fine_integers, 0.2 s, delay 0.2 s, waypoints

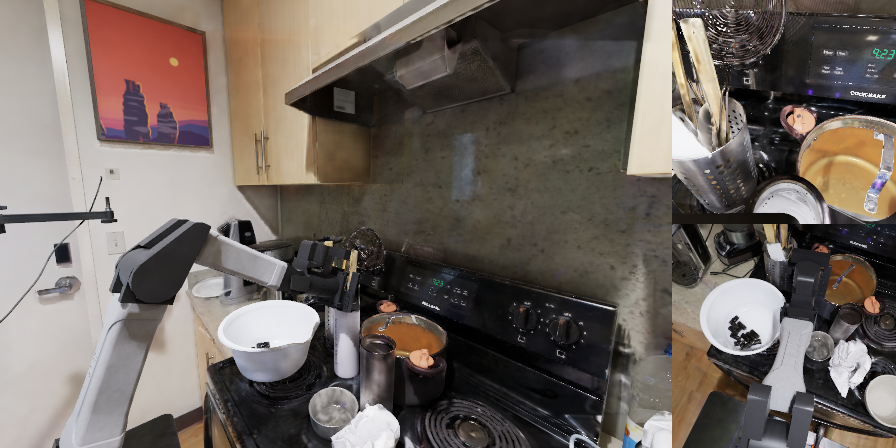R 567 24 201, 92 4 -38, 4 -100 0, 66. Camera 29 -444 530, 72 68 -14, 68 -73 -1
56718,2429,20127,-25905,-519,-17308,6626

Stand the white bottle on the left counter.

56034,3158,24127,-25905,-519,-17308,2615
